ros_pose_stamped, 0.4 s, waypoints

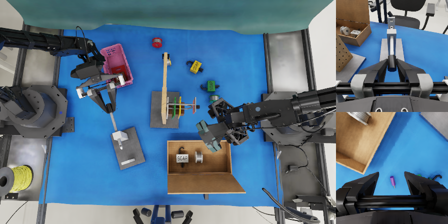R -42 -197 78, -1 13 -99, 83 56 7, 56. L 2 180 113, -88 -32 -34, -34 94 0, 18. Camera -132 -15 771, 19 0 -98, 2 -100 1
right_pose: {position: {x: -0.0425, y: -0.1966, z: 0.0776}, orientation: {x: -0.467, y: -0.881, z: -0.056, w: 0.036}}
right_gripper: {position: 0.0559}
left_pose: {position: {x: 0.0020, y: 0.1801, z: 0.1131}, orientation: {x: 0.141, y: -0.807, z: 0.098, w: 0.564}}
left_gripper: {position: 0.0177}

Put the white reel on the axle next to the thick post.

right_pose: {position: {x: -0.1102, y: -0.1733, z: 0.0884}, orientation: {x: -0.604, y: -0.796, z: -0.020, w: 0.009}}
right_gripper: {position: 0.0560}
left_pose: {position: {x: 0.0018, y: 0.1801, z: 0.1133}, orientation: {x: 0.140, y: -0.807, z: 0.098, w: 0.565}}
left_gripper: {position: 0.0143}
